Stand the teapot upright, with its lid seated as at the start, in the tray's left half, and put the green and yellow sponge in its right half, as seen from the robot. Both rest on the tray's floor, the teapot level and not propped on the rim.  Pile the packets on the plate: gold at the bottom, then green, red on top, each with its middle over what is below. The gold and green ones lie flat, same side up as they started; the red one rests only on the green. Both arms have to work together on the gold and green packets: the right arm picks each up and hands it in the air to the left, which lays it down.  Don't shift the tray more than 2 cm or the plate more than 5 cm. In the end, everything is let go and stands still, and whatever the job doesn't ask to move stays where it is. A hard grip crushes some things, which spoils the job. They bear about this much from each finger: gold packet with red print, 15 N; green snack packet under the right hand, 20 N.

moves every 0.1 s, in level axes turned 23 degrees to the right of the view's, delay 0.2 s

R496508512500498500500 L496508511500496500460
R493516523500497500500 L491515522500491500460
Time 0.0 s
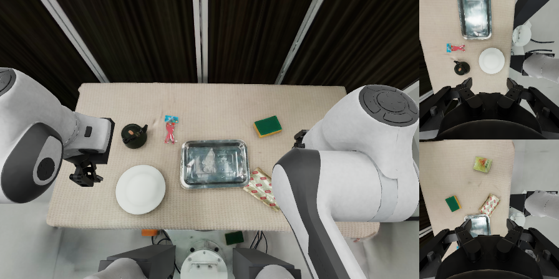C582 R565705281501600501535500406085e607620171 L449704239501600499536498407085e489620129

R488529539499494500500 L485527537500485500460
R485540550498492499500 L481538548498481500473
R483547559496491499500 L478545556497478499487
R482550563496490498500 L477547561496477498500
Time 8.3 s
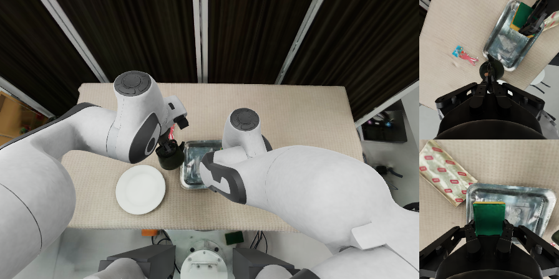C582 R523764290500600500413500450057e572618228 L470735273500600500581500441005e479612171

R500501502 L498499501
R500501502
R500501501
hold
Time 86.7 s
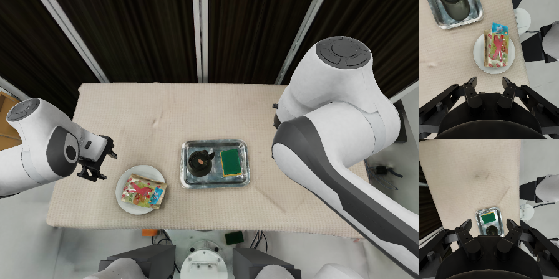C582 R548705295501600500523500403085e630619210 L432746240517598495510494401064e472611164

L502501501
hold
hold
hold
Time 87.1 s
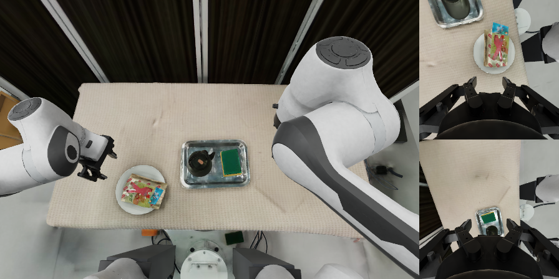C582 R548705295501600500523500403085e630619210 L433746240516599495511493401064e473611164

hold
hold
hold
hold
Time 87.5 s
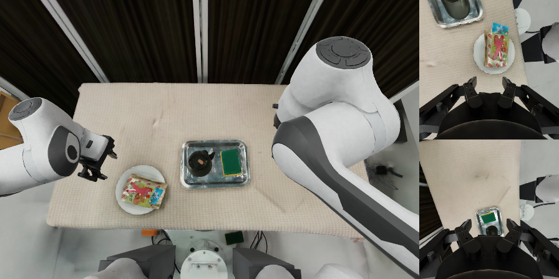C582 R548705295501600500523500403085e630619210 L433746240516598495511493401064e473611164

hold
hold
hold
hold
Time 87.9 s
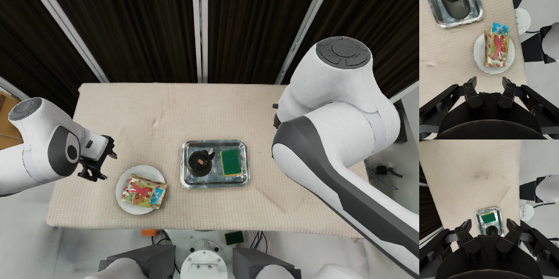C582 R548705295501600500523500403085e630619210 L433746240516598495511493401064e473611164

hold
hold
hold
hold
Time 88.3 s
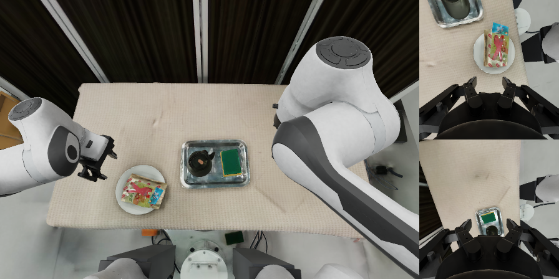C582 R548705295501600500523500403085e630619210 L433746240516598495511493401064e473611164

done
